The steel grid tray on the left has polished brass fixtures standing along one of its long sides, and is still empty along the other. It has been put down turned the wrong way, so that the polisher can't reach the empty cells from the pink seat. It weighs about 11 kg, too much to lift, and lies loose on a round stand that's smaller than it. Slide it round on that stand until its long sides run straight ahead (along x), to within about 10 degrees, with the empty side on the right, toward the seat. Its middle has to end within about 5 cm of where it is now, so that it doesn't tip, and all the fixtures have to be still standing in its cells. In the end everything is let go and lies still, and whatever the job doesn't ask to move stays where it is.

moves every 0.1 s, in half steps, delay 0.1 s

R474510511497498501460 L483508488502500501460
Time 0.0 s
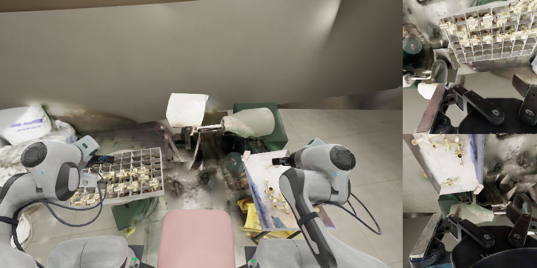C550 R596679358501588548400502499088e584636208 L389679359500588548400501498088e406636209

R449520524495498503460 L465516478504498501460
R427526533492498504460 L451522468508498502460
R411532543492498506465 L441524460511498506460
R405534550491498508479 L437524455513498506460
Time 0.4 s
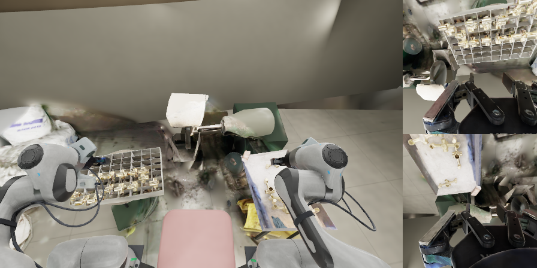C550 R591681359501589546400502497051e585634210 L386682357501588547400502497053e407637209

R409532549491498508489 L442522452515498507460
R408530551491498508500 L444522453517498507467
R408526551491498508500 L444522453517498507481
R410522551491500510500 L447524456517498507493
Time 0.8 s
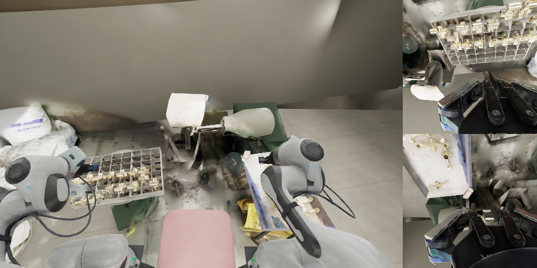C550 R578687364498590543400500495035e587628217 L377686352499587550400502495004e410642205

R408524553491500510500 L446526458515498507500
R406524552489500509500 L446526458514498509500
R406526552489500509500 L449526461514498509500
R404528552491498510500 L449526461514498509500
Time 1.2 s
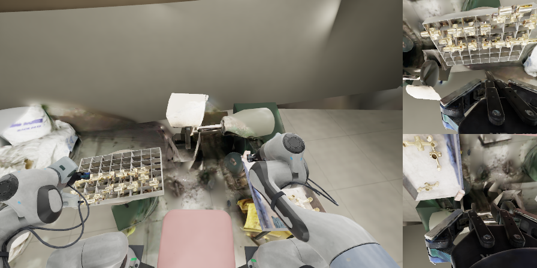C550 R566692369495592538400498493035e587621226 L368691346498584554400502494001e415649201

R402528553491498510500 L449528463514498509500
R405528550491498510500 L451528463514498509500
R403530549491500510500 L455530465517498507500e380684422
R400530550491500510500 L465526472520500504500e355728421
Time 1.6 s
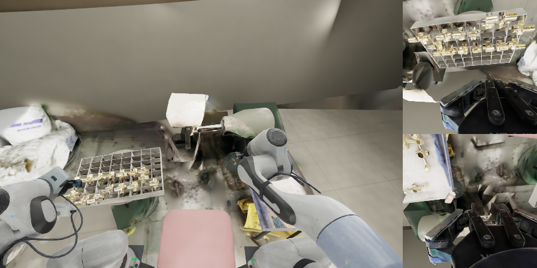C550 R554697374492594534401495491035e586615237 L358697340493583555400497491001e415656198

R403530549491500510500 L486520483522502496500e362748433
R401532548491500510500 L495516488525504495500e396754459
R399534548491500510500 L486512483524502497500
R401534547491500510500 L472512475520498502500
